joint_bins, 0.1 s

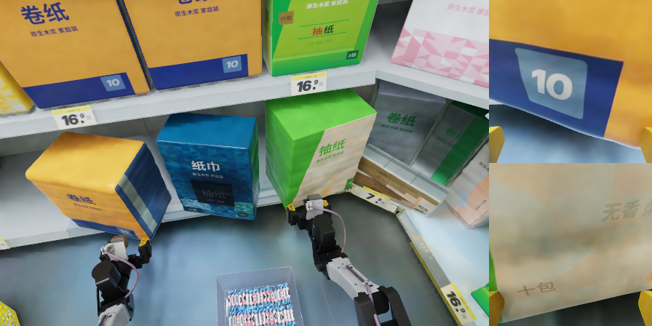R joints 19 113 70 31 6 1, 552 -141 49, 95 22 -22, 22 -98 0, 94. L joints 30 80 30 35 17 3, 376 468 41, 95 20 -24, 21 -98 1, 94. Camera 1 -20 936, 64 10 -76, 8 -99 -6

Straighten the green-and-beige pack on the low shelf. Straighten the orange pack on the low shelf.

129 135 138 124 129 128 255 122 135 134 129 123 127 255
